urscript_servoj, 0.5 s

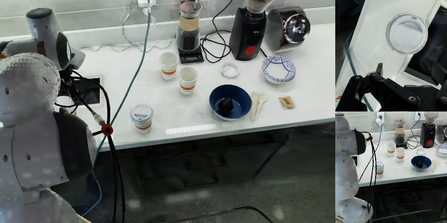R joints 4 7 39 -116 -2 120 73, 419 380 173, -5 3 -100, 49 87 0, 84. Camera 60 -225 972, 48 25 -84, 47 -88 0
servoj([0.0638, 0.1165, 0.6730, -2.0267, -0.0342, 2.0975, 1.2763])
rq_move(0)

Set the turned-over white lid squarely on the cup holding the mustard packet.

servoj([0.0613, 0.0064, 0.6747, -2.1133, -0.0300, 2.1207, 1.2887])
